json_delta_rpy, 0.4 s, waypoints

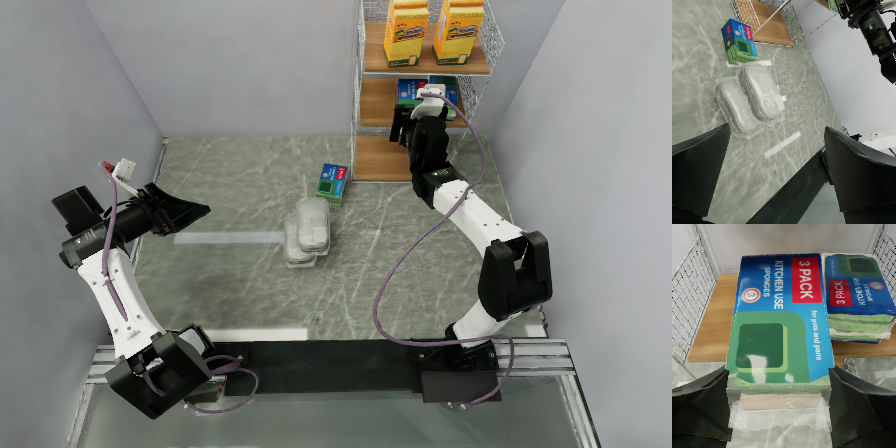R 506 -206 312, 100 -5 -5, -5 -100 1, 65. L 247 282 310, 71 -68 -17, -39 -59 71, 83. Camera -173 4 951, 51 -2 -86, -2 -100 1

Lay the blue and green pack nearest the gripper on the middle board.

{"right": {"position": {"x": 56.0, "y": -15.8, "z": -7.8}, "rotation": {"roll": -0.1, "pitch": -0.5, "yaw": 1.7}, "grip": 0.59}, "left": {"position": {"x": -0.4, "y": 0.4, "z": 0.0}, "rotation": {"roll": 0.1, "pitch": -0.1, "yaw": -0.1}, "grip": 1.00}}
